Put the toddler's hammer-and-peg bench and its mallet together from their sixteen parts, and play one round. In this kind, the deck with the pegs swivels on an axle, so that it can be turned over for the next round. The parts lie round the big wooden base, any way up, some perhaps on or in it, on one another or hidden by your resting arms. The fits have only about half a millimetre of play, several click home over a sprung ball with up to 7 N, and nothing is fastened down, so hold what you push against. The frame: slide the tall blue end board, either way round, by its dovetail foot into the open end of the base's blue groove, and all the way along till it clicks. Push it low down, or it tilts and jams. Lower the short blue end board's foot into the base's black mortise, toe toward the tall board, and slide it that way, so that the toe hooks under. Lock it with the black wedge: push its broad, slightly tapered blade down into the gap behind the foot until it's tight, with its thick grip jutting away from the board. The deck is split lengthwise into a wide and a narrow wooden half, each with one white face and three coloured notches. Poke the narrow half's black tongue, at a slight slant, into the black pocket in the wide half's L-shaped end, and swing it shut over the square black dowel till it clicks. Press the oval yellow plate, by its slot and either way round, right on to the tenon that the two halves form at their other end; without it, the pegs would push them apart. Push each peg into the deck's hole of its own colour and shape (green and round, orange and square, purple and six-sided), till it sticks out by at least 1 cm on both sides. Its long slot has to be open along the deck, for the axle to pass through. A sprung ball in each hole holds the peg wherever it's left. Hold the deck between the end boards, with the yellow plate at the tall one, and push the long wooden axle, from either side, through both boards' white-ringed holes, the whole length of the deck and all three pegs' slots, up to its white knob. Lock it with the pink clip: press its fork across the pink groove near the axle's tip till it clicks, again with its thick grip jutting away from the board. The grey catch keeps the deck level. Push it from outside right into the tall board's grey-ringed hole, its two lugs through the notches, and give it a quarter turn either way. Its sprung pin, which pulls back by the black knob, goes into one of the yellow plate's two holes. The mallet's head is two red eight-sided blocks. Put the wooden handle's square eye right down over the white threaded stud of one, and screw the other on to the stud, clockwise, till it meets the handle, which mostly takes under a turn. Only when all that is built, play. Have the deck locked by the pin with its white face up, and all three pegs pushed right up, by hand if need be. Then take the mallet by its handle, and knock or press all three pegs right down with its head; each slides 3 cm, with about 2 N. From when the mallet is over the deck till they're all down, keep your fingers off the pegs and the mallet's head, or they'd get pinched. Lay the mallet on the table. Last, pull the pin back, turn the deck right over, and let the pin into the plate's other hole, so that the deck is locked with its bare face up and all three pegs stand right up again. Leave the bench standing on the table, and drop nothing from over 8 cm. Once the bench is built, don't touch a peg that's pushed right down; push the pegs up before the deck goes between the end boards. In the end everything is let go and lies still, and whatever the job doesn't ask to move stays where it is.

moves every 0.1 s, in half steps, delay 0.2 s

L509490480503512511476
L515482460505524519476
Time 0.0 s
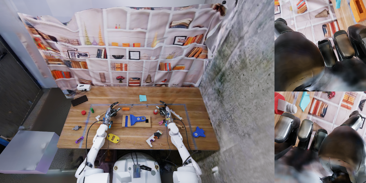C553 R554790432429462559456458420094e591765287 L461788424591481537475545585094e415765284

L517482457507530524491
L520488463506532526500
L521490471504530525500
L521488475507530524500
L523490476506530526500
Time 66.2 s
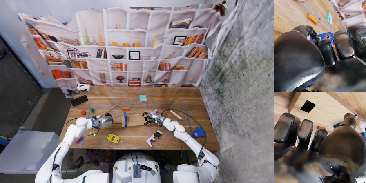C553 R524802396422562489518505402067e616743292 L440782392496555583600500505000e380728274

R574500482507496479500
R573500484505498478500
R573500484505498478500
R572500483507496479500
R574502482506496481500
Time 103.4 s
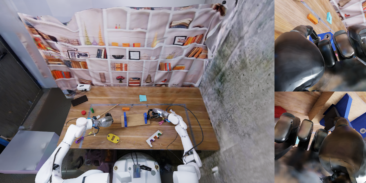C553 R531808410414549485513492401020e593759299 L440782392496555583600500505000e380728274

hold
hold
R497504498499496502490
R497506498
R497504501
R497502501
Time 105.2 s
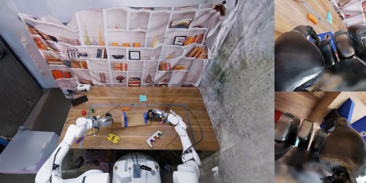C553 R531812410414549483515492401020e592759302 L440782392496555583600500505000e380728274

R503510499
R503506499
R503504499
hold
hold
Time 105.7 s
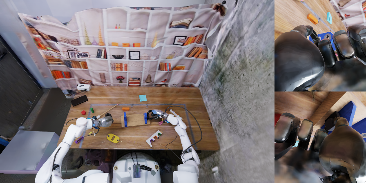C553 R530813410414549483515492401020e591758302 L440782392496555583600500505000e380728274

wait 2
R502508497
R503512495499502497490
R504516493497500496490
R505518491
R506520490497500498490
R505526487495500497490
R506530485493500496490
R507534483493500496490
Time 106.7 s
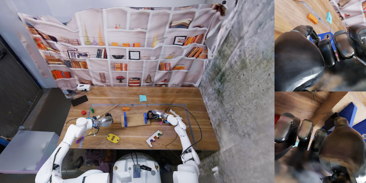C553 R530814410414549483515492401020e591759302 L440782392496555583600500505000e380728274

R508538482491500495490
R508542477492498493490
R509548475490498492490
R510552474490498492490
R510552474490498492490
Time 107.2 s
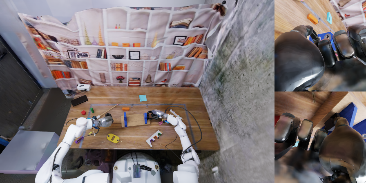C553 R530814410414549483515492401020e591759302 L440782392496555583600500505000e380728274

R510550474490500492490
R510550474489500491490
R510550474489500491490
R510550474490500492490
R510550474490500492490
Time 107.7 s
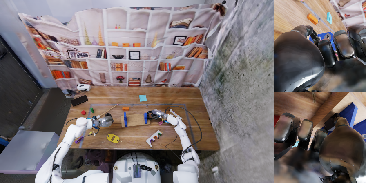C553 R530815410414549483515492401020e591758303 L440782392496555583600500505000e380728274

R510550474490500492490
R510550474490498492490
R510550474490498492490
R510550474489500491490
R508542477490500492490
R506536481492500493490
R507530483495498497490
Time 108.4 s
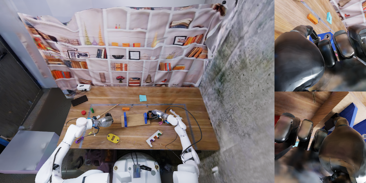C553 R530815410414549483515492401020e591758303 L440782392496555583600500505000e380728274

R505524487
R504518489497500498490
R502512492
R503506495498500499490
R501502498500500500490
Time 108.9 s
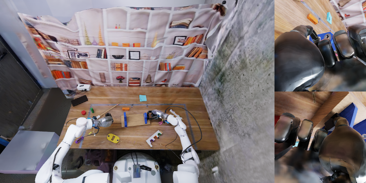C553 R530815410414548483515492401020e591758303 L440782392496555583600500505000e380728274

R501502498500500500515
R501502498500500500515
R501502498500500500513
hold
hold
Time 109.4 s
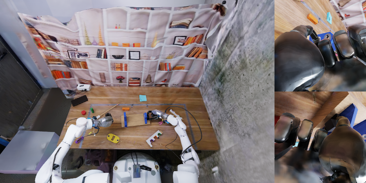C553 R530815410414549483515492401030e591758303 L440782392496555583600500505000e380728274

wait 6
R511488501
R523476504
R532468509
R535464511
R551470508499510497512
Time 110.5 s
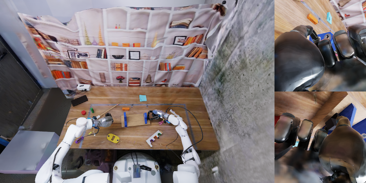C553 R535812410414548483515492402030e594758300 L440782392496555583600500505000e380728274

R568474506498520495512
R572482499497522496507
R570486493497522496500
R574486495498524495500
R573486497498524495500
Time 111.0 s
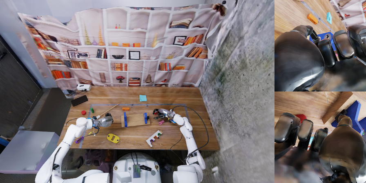C553 R548808411414551494501489401041e599758293 L440782392496555583600500505000e380728274

R574488495498522495500
R575490496498524492500
R571490496499524493500
R568492497499524493500
R574496495499524493500e520492463
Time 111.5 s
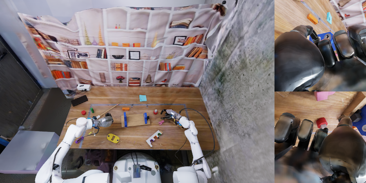C553 R566806410417555510480487403041e604758282 L440782392496555583600500505000e380728274

R568496497499522493500e520490468
R568500497500522491500
R570504498500524491500
R565504498499522493500
R565504498500522491500
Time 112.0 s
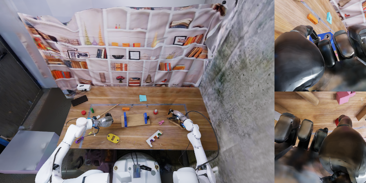C553 R583807409425561525460489409041e607758275 L440782392496555583600500505000e380728274

R568506497501524489500
R562508496502522492500
R561512497501522494500
R563514498502524492500
R558510498502522492500
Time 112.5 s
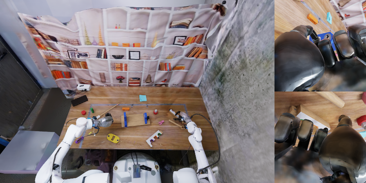C553 R600810408436567539443493418041e607758270 L440782392496555583600500505000e380728274

R531506499500512496500
R527504501502510497500
R529504502503510495500
R528506499500510496500
R523506499499510497500
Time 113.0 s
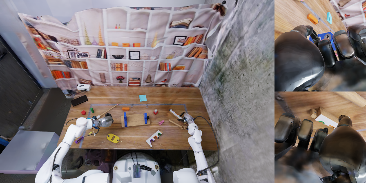C553 R610812408446569547432497426041e606759268 L440782392496555583600500505000e380728274

R518504501501508498500
R514502503503506499500
R515500502501504498500
R516502500501506498500e504496500
R517500503502506497500
